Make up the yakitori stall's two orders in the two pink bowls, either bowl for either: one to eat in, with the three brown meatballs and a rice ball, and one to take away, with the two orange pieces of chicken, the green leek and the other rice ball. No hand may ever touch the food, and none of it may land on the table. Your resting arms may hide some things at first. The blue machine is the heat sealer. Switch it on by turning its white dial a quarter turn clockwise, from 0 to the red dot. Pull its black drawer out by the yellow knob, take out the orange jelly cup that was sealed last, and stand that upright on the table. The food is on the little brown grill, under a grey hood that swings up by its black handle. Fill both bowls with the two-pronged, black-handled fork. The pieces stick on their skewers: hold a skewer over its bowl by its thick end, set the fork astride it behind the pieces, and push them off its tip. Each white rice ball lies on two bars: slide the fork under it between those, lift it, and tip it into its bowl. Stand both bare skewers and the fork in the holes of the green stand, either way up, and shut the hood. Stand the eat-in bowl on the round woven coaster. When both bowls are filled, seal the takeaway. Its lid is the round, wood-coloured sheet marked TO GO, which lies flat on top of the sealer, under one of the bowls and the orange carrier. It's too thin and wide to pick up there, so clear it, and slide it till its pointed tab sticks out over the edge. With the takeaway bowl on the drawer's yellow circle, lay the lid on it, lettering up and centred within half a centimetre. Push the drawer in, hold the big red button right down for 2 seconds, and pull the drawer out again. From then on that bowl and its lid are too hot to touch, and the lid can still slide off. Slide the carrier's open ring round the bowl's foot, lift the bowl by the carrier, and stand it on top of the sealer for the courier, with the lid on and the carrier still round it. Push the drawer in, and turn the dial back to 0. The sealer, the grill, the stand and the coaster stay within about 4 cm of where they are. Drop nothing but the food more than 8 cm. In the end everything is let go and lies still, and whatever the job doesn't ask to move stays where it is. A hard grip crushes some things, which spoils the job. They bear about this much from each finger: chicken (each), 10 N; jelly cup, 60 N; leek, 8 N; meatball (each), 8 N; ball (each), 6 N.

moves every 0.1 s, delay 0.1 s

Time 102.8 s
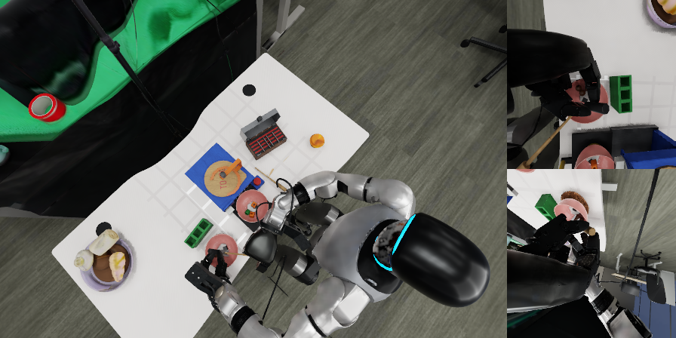C576 R504702225483594471482469407011e551675279 L467712228521541589585448503014e508658183

hold
hold
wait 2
R500496508495504498493 L492492502
R500492516489507496493 L484483504
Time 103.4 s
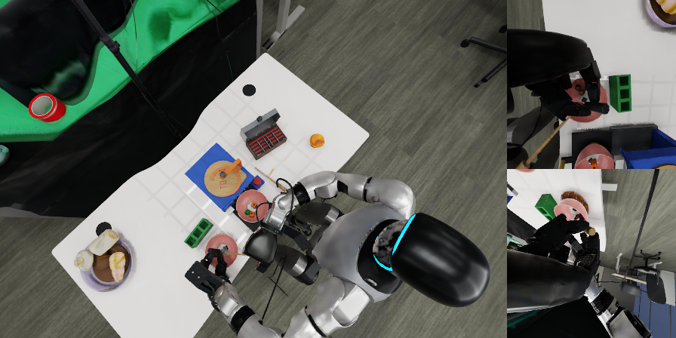C576 R504702225483594471482468407011e551676280 L467711228522541589586448503014e508657183

R501484526480515492493 L476478505499498504490
R500481537476521489493 L473479504498496506490
R501476540472525488493 L463485511496488517490
R502474541471526488493 L453488517495482528490
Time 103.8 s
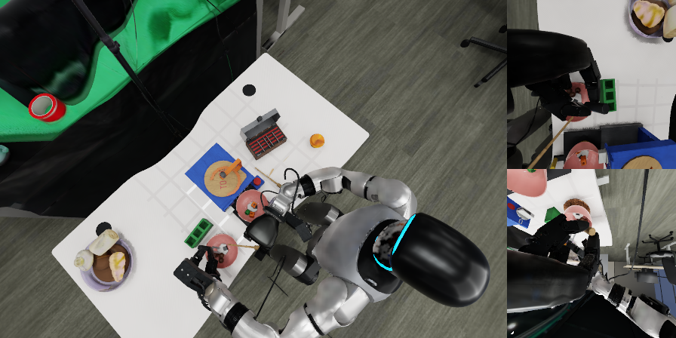C576 R505696235486585449458448425011e560682285 L457704232514545588590456508014e505657188

R502474542471526488493 L453492519496480532490
R502475541472524488493 L456492515496480532490
R503479536475521489493 L468495508497483525490
R503484532478518490493 L478498503497487519490
